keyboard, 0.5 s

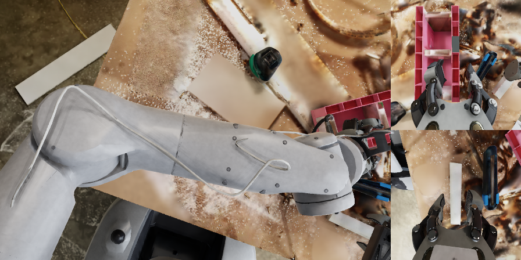R 360 689 -169, -46 86 21, 41 0 91, 49. L 347 647 7, 68 71 18, 26 0 -97, 50. Camera 713, 3 100 5, 100 -3 0

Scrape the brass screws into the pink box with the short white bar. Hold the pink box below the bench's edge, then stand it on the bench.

R> f1 w1 x49 L> r1 w1 x50
